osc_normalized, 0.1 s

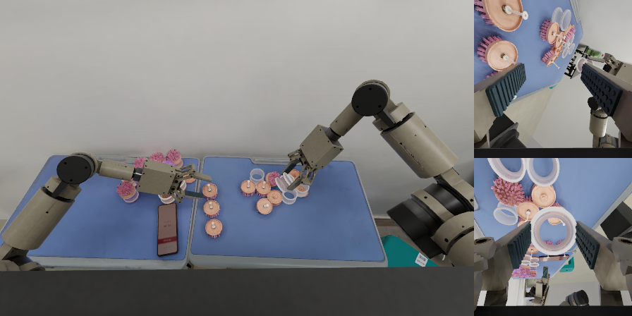R 430 -158 142, -17 45 -88, -98 -20 8, 47. L 415 94 126, 6 -87 -49, 37 -44 82, 63. Base. Head 0 53. Camera 78 0 721, 60 -1 -80, -1 -100 0

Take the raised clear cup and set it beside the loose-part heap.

[0.010, -0.035, -0.002, -0.037, -0.030, 0.033, 0.13, 0.006, 0.027, -0.008, 0.050, -0.026, -0.010, -0.69, 0.000, 0.000, 0.000, 0.000, 0.000]
